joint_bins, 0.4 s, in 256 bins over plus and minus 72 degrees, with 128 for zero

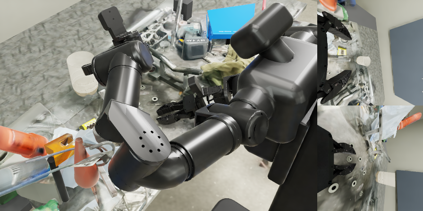R joints 16 -17 28 -132 -2 38 8, 386 25 17, 70 59 -40, 64 -77 0, 36. L joints 17 106 44 -134 143 28 53, 474 217 360, 80 -14 -59, -17 -99 0, 105. Camera -197 774 1005, 44 -56 -70, -78 -62 0

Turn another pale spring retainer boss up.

128 128 127 125 127 131 127 91 128 128 128 128 128 128 128 255
